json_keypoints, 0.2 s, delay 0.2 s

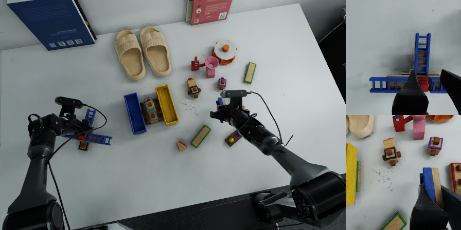R 368 -233 72, 60 6 -80, -9 -99 -14, 23. L 396 296 87, 25 -11 -96, -37 -93 1, 47. Camera 118 13 930, 29 -6 -96, -19 -98 0
{"right": {"points": [295.4, -240.3, 167.1, 369.7, -212.0, 74.6, 365.8, -254.5, 68.5]}, "left": {"points": [366.7, 308.5, 202.2, 383.9, 264.9, 86.8, 408.9, 326.7, 86.5]}}

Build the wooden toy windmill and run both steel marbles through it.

{"right": {"points": [282.3, -211.0, 186.9, 342.4, -183.9, 85.5, 332.1, -211.2, 76.7]}, "left": {"points": [366.6, 308.3, 202.2, 383.7, 264.3, 86.8, 409.0, 326.9, 86.4]}}
